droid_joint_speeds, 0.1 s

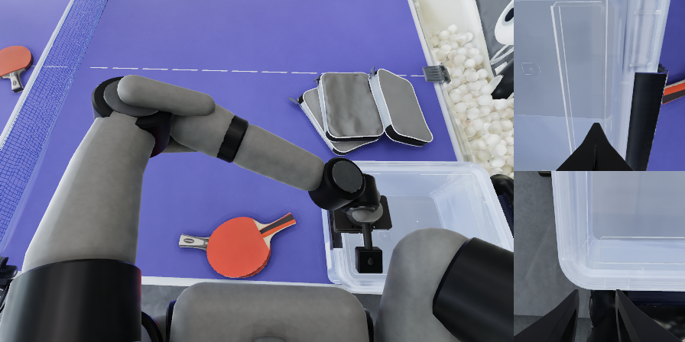R joints -39 132 -66 -101 4 -48 -48, 125 -518 238, -2 16 -99, 100 4 -2, 30. L joints -82 5 -88 -118 -13 17 -68, 203 -185 188, 0 -9 -100, -3 100 -9, 0. Camera 49 12 775, 42 2 -91, 4 -100 0

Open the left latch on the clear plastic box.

[-0.01, 0.06, -0.08, 0.01, -0.02, -0.16, 0.04, 0.66, 0.00, 0.01, -0.01, -0.01, -0.01, 0.00, 0.01, 1.00]
